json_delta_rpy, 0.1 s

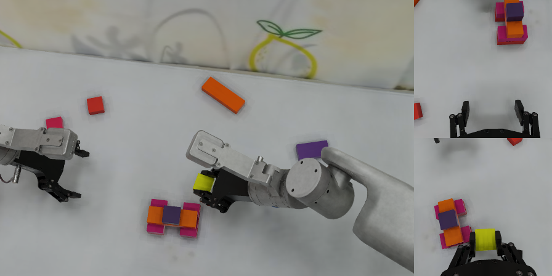R 402 35 92, 16 64 -75, 97 -22 1, 29. L 399 269 70, 0 -61 -79, -100 0 0, 70. Camera 157 5 1023, 33 4 -94, 12 -99 0

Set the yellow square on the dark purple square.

{"right": {"position": {"x": -16.3, "y": 12.9, "z": -1.3}, "rotation": {"roll": -0.3, "pitch": 0.4, "yaw": 3.9}, "grip": 0.26}, "left": {"grip": 1.00}}
